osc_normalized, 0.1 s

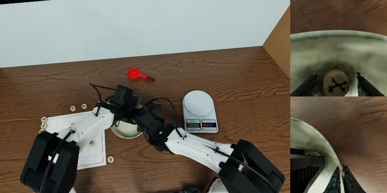R 321 -39 98, 66 10 -74, -13 -96 -25, 6. L 355 19 67, 28 -33 -90, -47 -86 17, 37. Camera 23 -15 813, 50 -3 -87, -10 -99 -2

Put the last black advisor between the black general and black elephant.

[0.000, 0.000, 0.000, 0.000, 0.000, 0.000, 1.00, -0.003, 0.002, -0.003, -0.003, 0.006, -0.003, 0.32]
